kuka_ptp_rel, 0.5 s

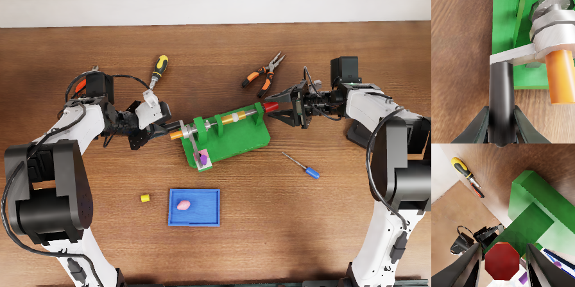R joints -1 125 80 -25 -63 61, 443 -111 81, 18 88 -43, -68 -21 -70, 38. L joints 4 117 72 -34 44 71, 399 161 57, 18 -68 -71, -96 -29 4, 18. Camera 39 34 883, 36 0 -93, -2 -100 -1

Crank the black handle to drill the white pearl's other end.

R: GRIP(38.3)
L: PTP_REL {A1 -0.28, A2 -4.29, A3 -0.22, A4 -4.11, A5 0.02, A6 -0.53}
L: GRIP(3.0)
